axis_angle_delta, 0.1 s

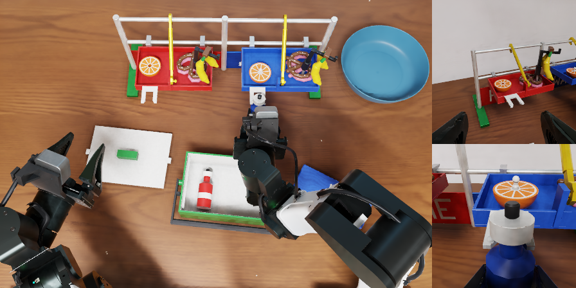R 377 -46 100, 97 1 -23, 1 -100 -1, 31. L 257 257 239, 93 -36 -4, -36 -93 0, 54. Camera 28 32 901, 33 1 -94, 1 -100 -1

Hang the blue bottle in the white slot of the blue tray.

right position: 1.2 0.1 -0.4; rotation: -0.68 0.31 -0.67 0.8; gripper: 2.4
left position: 0.0 0.0 0.0; gripper: 5.4
